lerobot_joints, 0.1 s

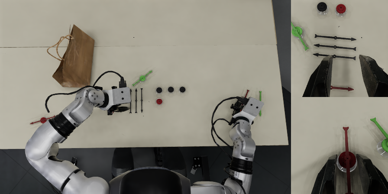R joints 0 -38 -19 -6 54 39 -21, 275 -364 12, 72 -37 -59, -46 -89 -1, 23. L joints -69 67 -60 -11 -44 37 -51, 270 71 83, 3 -59 -80, -100 -9 2, 33. Camera 149 7 860, 18 0 -98, -2 -100 0
{"right_j1.pos": 0.5, "right_j2.pos": -37.7, "right_j3.pos": -18.5, "right_j4.pos": -5.8, "right_j5.pos": 54.2, "right_j6.pos": 39.3, "right_j7.pos": -20.7, "right_grip.pos": 28, "left_j1.pos": -68.8, "left_j2.pos": 66.6, "left_j3.pos": -60.2, "left_j4.pos": -11.1, "left_j5.pos": -44.0, "left_j6.pos": 37.0, "left_j7.pos": -51.1, "left_grip.pos": 41}

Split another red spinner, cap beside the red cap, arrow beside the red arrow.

{"right_j1.pos": 0.5, "right_j2.pos": -38.7, "right_j3.pos": -20.4, "right_j4.pos": -8.4, "right_j5.pos": 56.6, "right_j6.pos": 42.4, "right_j7.pos": -22.5, "right_grip.pos": 0, "left_j1.pos": -68.8, "left_j2.pos": 66.6, "left_j3.pos": -60.2, "left_j4.pos": -11.1, "left_j5.pos": -44.0, "left_j6.pos": 37.0, "left_j7.pos": -51.1, "left_grip.pos": 41}
